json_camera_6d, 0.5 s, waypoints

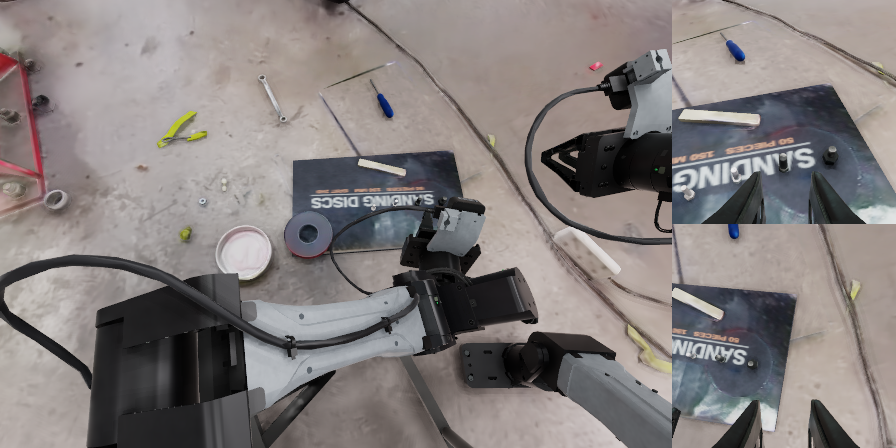R 302 -92 388, -19 -29 94, 97 -19 14, 25. L 166 -12 488, 15 -74 66, 99 15 -6, 24. Camera 567, 1 -35 -94
{"right": {"position": [0.302, -0.092, 0.388], "rotation": [-0.133, -0.938, -0.322, 0.973, -0.185, 0.138], "gripper": 0.025}, "left": {"position": [0.166, -0.012, 0.488], "rotation": [0.060, -0.659, -0.750, 0.986, 0.154, -0.057], "gripper": 0.024}}

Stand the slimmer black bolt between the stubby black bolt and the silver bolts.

{"right": {"position": [0.301, -0.092, 0.388], "rotation": [-0.133, -0.938, -0.320, 0.973, -0.185, 0.139], "gripper": 0.025}, "left": {"position": [0.165, -0.011, 0.490], "rotation": [0.065, -0.660, -0.748, 0.986, 0.156, -0.052], "gripper": 0.025}}
